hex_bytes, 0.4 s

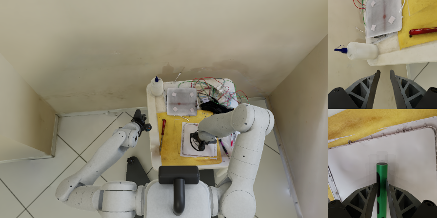R 204 1250 336, 0 100 1, -96 0 29, 16. L -118 1101 451, 25 68 69, -3 72 -70, 21. Camera 1295, -1 91 41, 100 1 0

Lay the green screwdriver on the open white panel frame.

84A82986A7FD808683FFF800800800800800800BD0
